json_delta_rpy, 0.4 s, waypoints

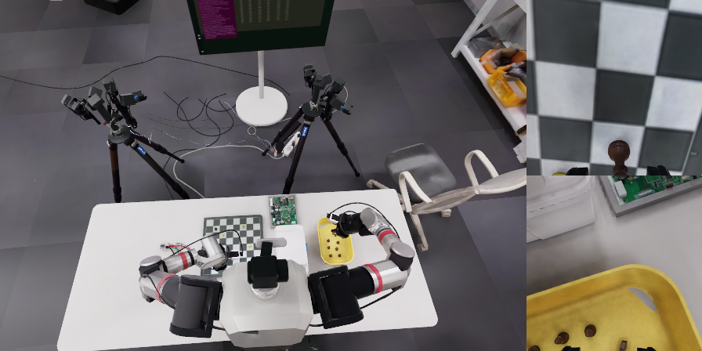R 332 -372 145, 18 49 -85, 94 -35 -1, 30. L 219 215 58, 0 0 -100, -99 -14 0, 29. Camera -90 7 1497, 48 -2 -88, -6 -100 -1

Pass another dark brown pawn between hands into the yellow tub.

{"right": {"position": {"x": -14.5, "y": 11.3, "z": 10.1}, "rotation": {"roll": 14.6, "pitch": -5.7, "yaw": 2.5}}, "left": {"position": {"x": -1.8, "y": 0.7, "z": -10.9}, "grip": 0.00}}
